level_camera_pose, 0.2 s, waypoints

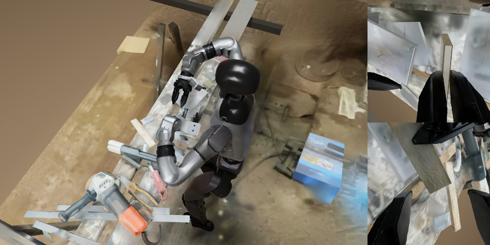R -25 1008 779, -29 51 -81, -59 -76 -27, 49. L -3 1039 711, 26 79 56, -31 62 -72, 6. Camera 1101, 0 83 56, 100 0 0
R494752445471551419441424473049 L499760428526579556469562428006

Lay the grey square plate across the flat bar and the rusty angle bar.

R493751447468541414431428491045 L501759427524583550467555423000
